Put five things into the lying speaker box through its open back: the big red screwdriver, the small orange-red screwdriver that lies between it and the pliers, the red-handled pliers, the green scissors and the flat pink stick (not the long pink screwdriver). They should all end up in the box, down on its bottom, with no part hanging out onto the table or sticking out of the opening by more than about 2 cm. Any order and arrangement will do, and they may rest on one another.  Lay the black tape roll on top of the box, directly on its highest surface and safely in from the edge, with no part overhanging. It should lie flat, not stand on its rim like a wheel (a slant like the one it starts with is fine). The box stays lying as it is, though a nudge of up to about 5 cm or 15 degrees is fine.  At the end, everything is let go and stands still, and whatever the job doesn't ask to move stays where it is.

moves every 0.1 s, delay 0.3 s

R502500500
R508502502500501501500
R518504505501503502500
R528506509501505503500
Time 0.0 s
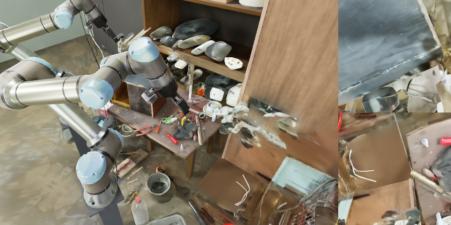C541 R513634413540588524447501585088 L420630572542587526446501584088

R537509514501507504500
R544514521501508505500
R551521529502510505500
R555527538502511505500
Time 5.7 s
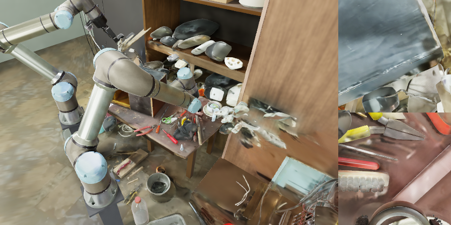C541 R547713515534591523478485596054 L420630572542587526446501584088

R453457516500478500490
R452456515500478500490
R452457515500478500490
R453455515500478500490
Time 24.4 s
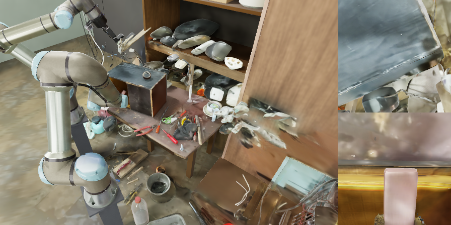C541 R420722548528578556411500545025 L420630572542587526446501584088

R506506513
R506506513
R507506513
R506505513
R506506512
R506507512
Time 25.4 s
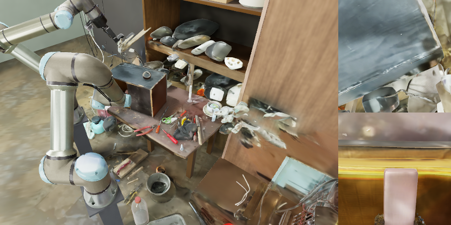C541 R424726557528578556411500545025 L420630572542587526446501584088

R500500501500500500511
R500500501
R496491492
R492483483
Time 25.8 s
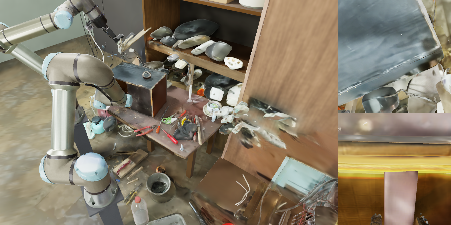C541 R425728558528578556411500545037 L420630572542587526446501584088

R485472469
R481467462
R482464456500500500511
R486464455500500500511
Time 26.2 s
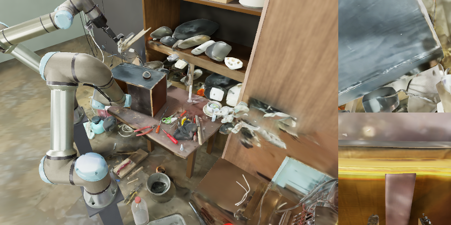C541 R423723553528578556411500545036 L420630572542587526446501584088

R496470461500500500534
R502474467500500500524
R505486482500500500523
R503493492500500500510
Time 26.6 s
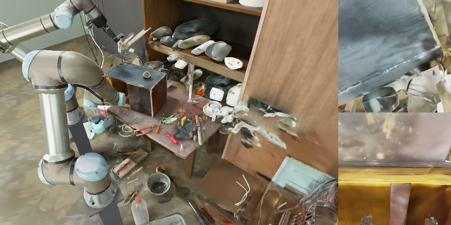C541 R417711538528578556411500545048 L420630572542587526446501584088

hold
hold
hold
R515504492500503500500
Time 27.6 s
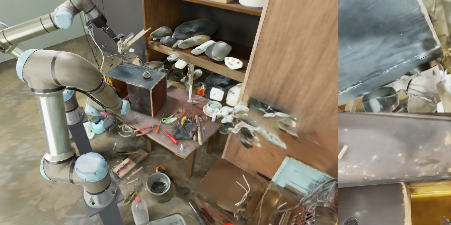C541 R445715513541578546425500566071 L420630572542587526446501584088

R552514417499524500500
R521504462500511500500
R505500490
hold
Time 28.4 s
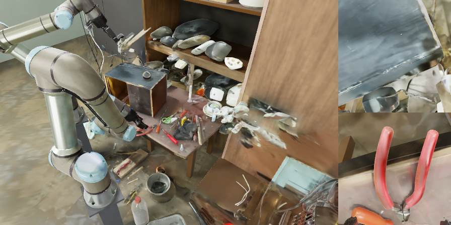C541 R467721480553579530450500587071 L420630572542587526446501584088

R500510501
R500516501
R499517501
R499517501
R499515501
R500515501
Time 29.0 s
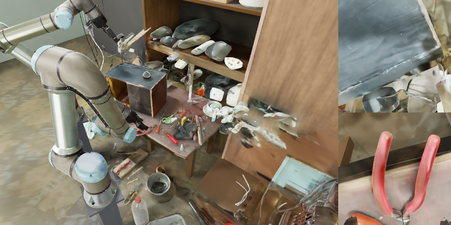C541 R467725481553579531450500587071 L420630572542587526446501584088

R499515501
R499517501
R500514501
R500511501
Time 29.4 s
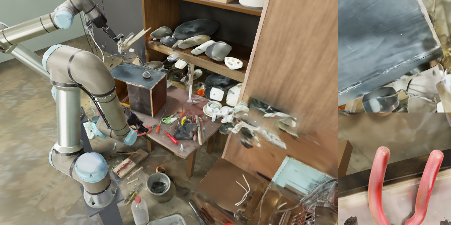C541 R467730481553579531450500587071 L420630572542587526446501584088

R500507501
R500505501500499500460
R500503501500499499460
R500502501500499500460
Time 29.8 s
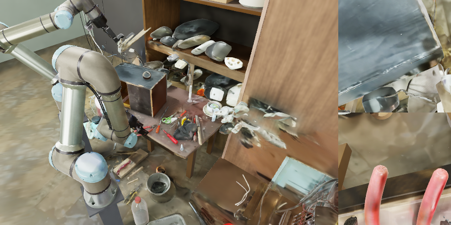C541 R467734481553579531450500587071 L420630572542587526446501584088

R500502500500500500460
R500502499499500500460
R500502499499500500460
R499488499
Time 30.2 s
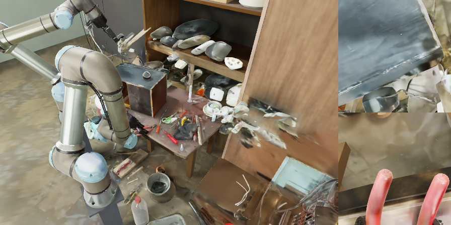C541 R467735482553579532450499586055 L420630572542587526446501584088

R498475500
R486460506501494500490
R474457511502489499490
R467463514502485498490
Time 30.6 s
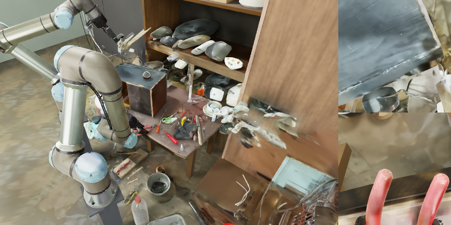C541 R467731482553579531450500586055 L420630572542587526446501584088

R469472513502487498490
R481487508501492499490
R491494504501497500490
hold
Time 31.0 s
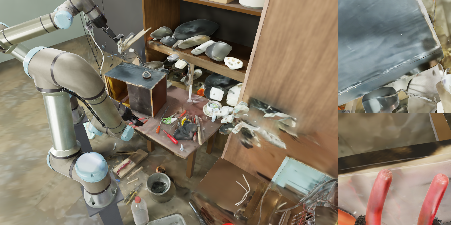C541 R457718486549577540438500578055 L420630572542587526446501584088

hold
R479495520501489499490
R428483560503467497490
R375469589507446495490
R402476564505460496490
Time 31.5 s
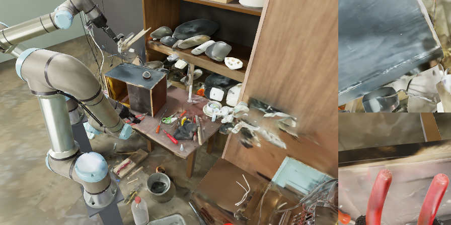C541 R454717488548577543434499575055 L420630572542587526446501584088

R427482537504472497490
R472494512501490499490
R477495510502492499490
hold
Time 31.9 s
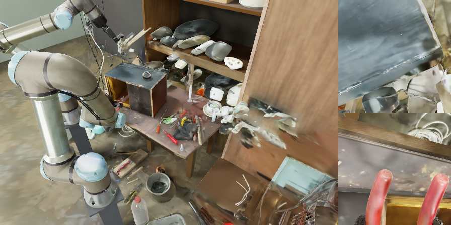C541 R422709511525572565407500536055 L420630572542587526446501584088

hold
hold
hold
R501503508499501500490
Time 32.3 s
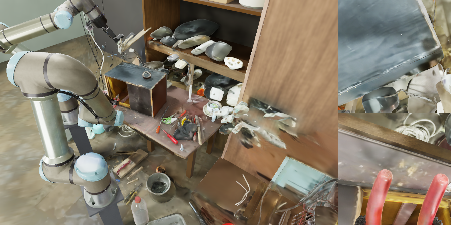C541 R416707514520571568404500529055 L420630572542587526446501584088

R505509529499504500490
R508519556500508500490
R508530574500511500490
R506538577500511500490
R503537566500510500490
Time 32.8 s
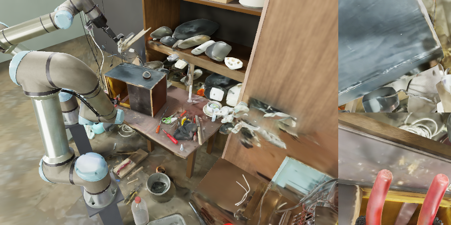C541 R418710522523571566406500533055 L420630572542587526446501584088

R502528544500507500490
R500514520500503500490
R500504506
hold
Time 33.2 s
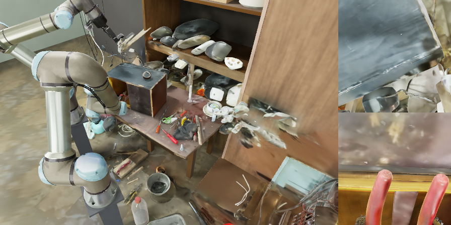C541 R420723546532571563411500545055 L420630572542587526446501584088

hold
hold
hold
R502502505
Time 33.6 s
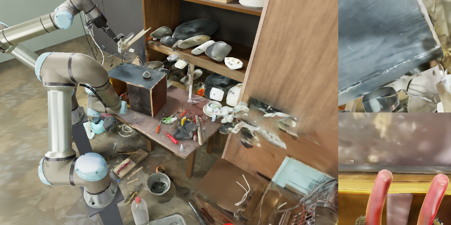C541 R420724548532571563411500545055 L420630572542587526446501584088

R504504509
R506505512
R507505512
R507504513
R507504513
R507503513
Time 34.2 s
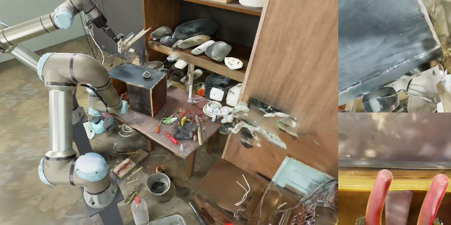C541 R421725551532571563411500545055 L420630572542587526446501584088

R508503512
R508503513
R507503513
R506505512
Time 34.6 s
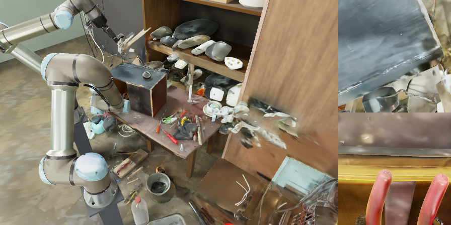C541 R424726556532571563411500545055 L420630572542587526446501584088

R506507511
R506509510
R506508510
R504506507500500500514
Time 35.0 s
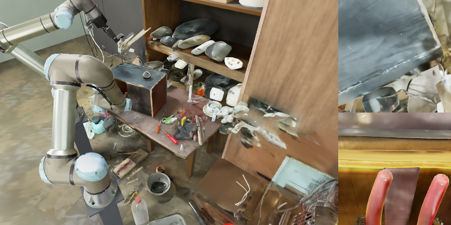C541 R426728560532571563411500545055 L420630572542587526446501584088

R502504503500500500511
R501502500500500500511
R501500500500500500506
R496490489
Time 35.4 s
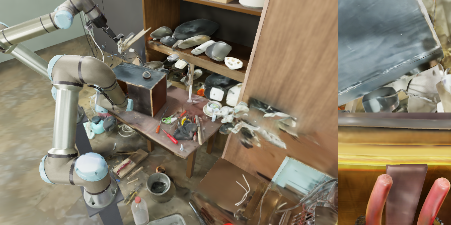C541 R427730563532571563411500545059 L420630572542587526446501584088

R491480478
R482467462
R478463456
R478460450
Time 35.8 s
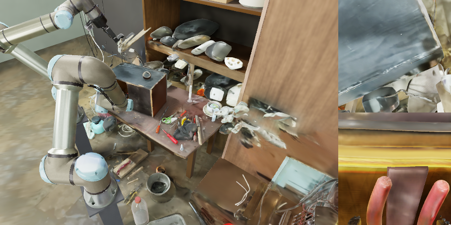C541 R426727560532571563411500545065 L420630572542587526446501584088

R482459450500498500500
R499459450497491501480
R514460451495484502480
R524465459494482502468
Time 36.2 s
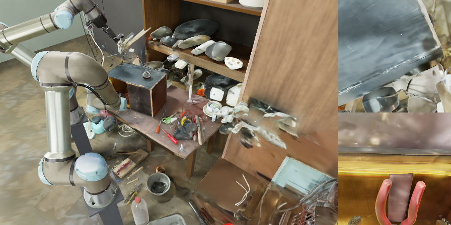C541 R419714543531571563410500544065 L420630572542587526446501584088

R521471465496484502483
R513484481498491501488
R506493491499496500500
hold
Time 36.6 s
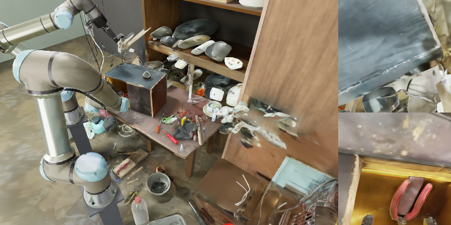C541 R424701528517576563403500526033 L420630572542587526446501584088

hold
hold
hold
R505501499
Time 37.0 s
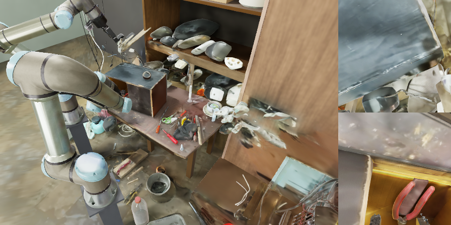C541 R425700525515576563403500522032 L420630572542587526446501584088

R518506495499500500500
R536513488498500500500
R552521480496499500500
R564524472496499500500
R571526465496499500500
R573526458497499501500
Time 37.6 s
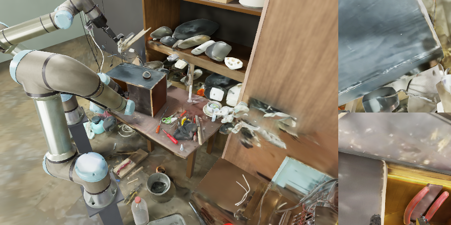C541 R435704522515578561402501522032 L420630572542587526446501584088

R571525453
R566523450500499501500
R558519449502499501500
R550515451503499501500
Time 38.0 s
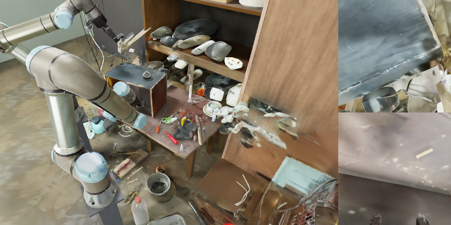C541 R461713507513581558402501520032 L420630572542587526446501584088

R541511456504500500500
R532507463504501499500
R523504472503501499500
R514502482
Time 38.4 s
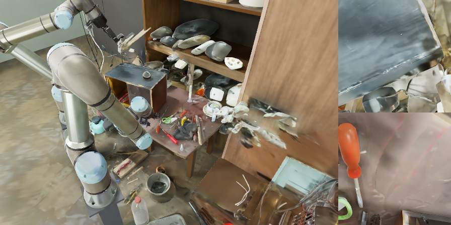C541 R480719490512579560402500519032 L420630572542587526446501584088

R506501493
R501500498
hold
hold
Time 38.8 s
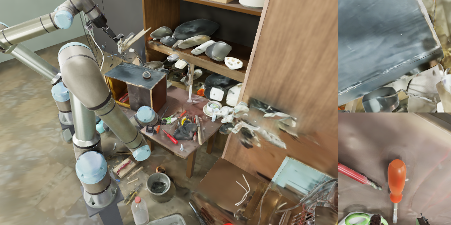C541 R486720482513577562402500520032 L420630572542587526446501584088

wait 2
R499505498
R499511497
R498516495501499500500
R498516495
R498516494
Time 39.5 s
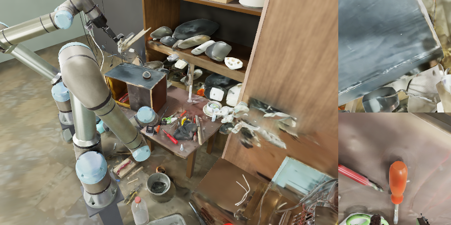C541 R486722482513577562402500520032 L420630572542587526446501584088

R499514496
R499514498
R499515499
R499517500
